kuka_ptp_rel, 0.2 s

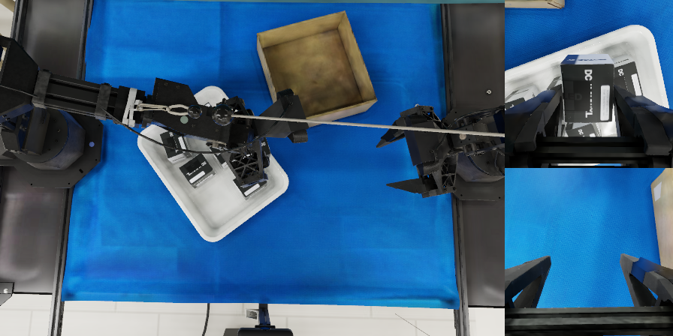R joints 12 -43 57 1 42 -1, -55 -226 163, -12 56 -82, 98 22 1, 69. L joints -6 10 9 7 59 -27, -26 29 138, 9 -22 -97, -95 -32 -1, 47. Camera -199 18 877, 18 1 -98, 3 -100 -1

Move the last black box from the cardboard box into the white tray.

R: GRIP(69.8)
L: PTP_REL {A1 -2.77, A2 -0.81, A3 1.41, A4 1.67, A5 0.27, A6 -6.27}
L: GRIP(42.0)
